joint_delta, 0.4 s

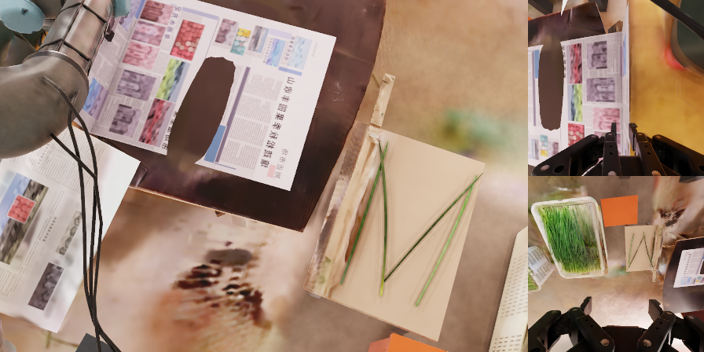R joints 46 -126 111 -95 -69 -42, 380 -329 598, 47 4 -88, -2 100 3, 88. L joints 118 -32 69 -121 -106 20, 628 683 87, 5 -29 -96, -16 94 -29, 22. Camera 163 53 1363, 25 13 -96, 46 -89 0

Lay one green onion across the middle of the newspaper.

L500462498538501500501
